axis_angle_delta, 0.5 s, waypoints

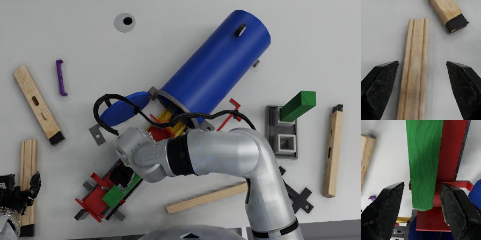R 201 87 119, -3 2 -100, 69 72 -1, 43. L 182 376 54, 72 6 -69, 9 -100 1, 54. Camera 123 12 839, 23 -1 -97, -4 -100 0

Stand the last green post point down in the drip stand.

right position: 0.0 -0.1 -2.0; rotation: -0.43 -0.15 -0.89 0.1; gripper: 4.3
left position: -0.8 0.4 -0.3; rotation: 0.52 0.82 0.22 1.4; gripper: 5.5
